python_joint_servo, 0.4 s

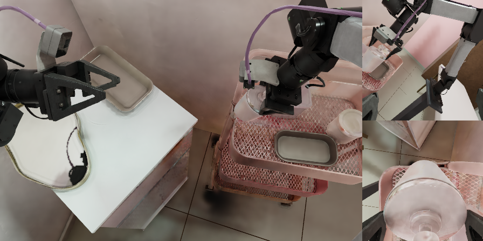R joints 6 115 84 -56 -15 -77, 377 -228 69, 2 27 -96, 99 -13 -1, 73. L joints -9 94 40 52 81 -43, 302 95 237, 1 -100 -1, -72 -1 70, 89. Camera 83 -38 607, 40 1 -92, 2 -100 -1
right.servo_j([0.098, 2.005, 1.467, -0.983, -0.263, -1.336])
right.gripper.move(0.073)
left.servo_j([-0.154, 1.638, 0.697, 0.912, 1.412, -0.742])
left.gripper.move(0.089)

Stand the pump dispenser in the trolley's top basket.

right.servo_j([0.118, 2.143, 1.511, -0.954, 0.042, -1.570])
right.gripper.move(0.059)
left.servo_j([-0.154, 1.638, 0.697, 0.914, 1.412, -0.742])
